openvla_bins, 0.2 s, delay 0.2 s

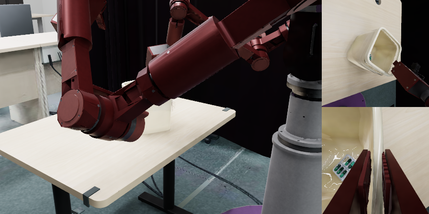R 20 -99 1171, -11 63 77, 92 -22 31, 8. L -197 -200 920, 8 40 91, 44 -83 33, 92. Camera 481, 0 -94 -34

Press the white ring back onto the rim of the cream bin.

129 131 129 130 128 131 0 128 128 128 128 128 128 255
